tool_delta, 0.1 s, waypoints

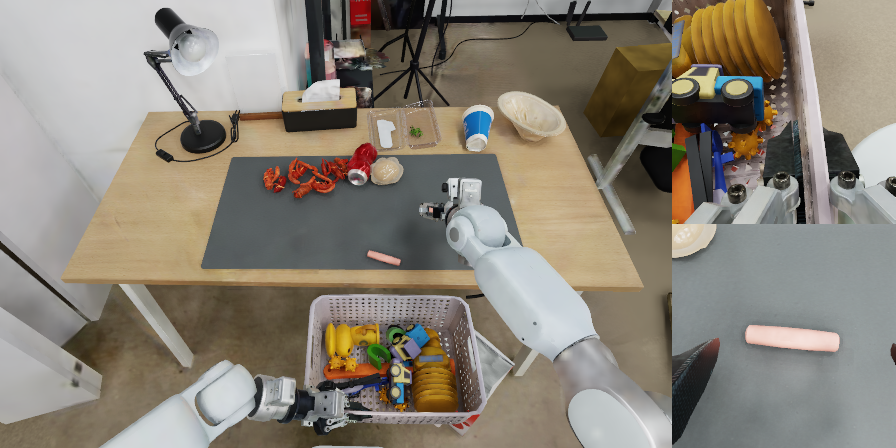R 231 788 678, 4 64 77, 100 -1 -4, 98. L 19 881 217, 82 57 2, -4 10 -99, 4. Camera 863, -4 78 62, 100 5 0

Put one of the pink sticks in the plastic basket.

R487493539494493507501 L500499500500500500496
